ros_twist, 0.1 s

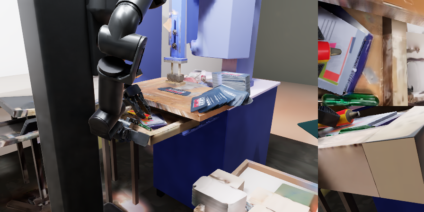R 38 -70 -99, 79 46 -40, -47 4 -88, 56. L 146 -44 -61, 13 -60 -79, -99 -3 -14, 29. Camera -658 -868 362, 70 64 -31, 67 -74 0

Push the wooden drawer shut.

right_twist: {linear: {x: 0.000, y: 0.000, z: 0.000}, angular: {x: 0.00, y: 0.00, z: 0.00}}
right_gripper: {position: 0.050}
left_twist: {linear: {x: 0.001, y: 0.003, z: -0.022}, angular: {x: 0.00, y: 0.00, z: 0.00}}
left_gripper: {position: 0.000}
